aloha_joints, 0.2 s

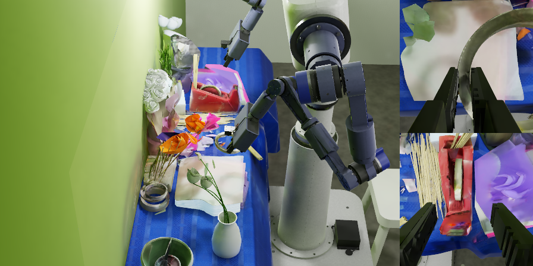R joints -30 35 1 -143 24 88 88, 269 -360 213, 43 -1 -90, -1 -100 1, 40. L joints 93 101 -28 -115 41 97 -45, 238 131 184, 46 -2 -89, -1 -100 1, 9. Camera 221 1793 1552, 5 -78 -62, -100 -7 0
[1.621, 1.765, -0.493, -2.001, 0.712, 1.687, -0.792, 0.11, -0.522, 0.604, 0.019, -2.489, 0.418, 1.541, 1.544, 0.48]

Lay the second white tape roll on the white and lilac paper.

[1.631, 1.863, -0.577, -1.826, 0.745, 1.672, -0.946, 0.00, -0.510, 0.616, 0.004, -2.486, 0.417, 1.536, 1.549, 0.49]
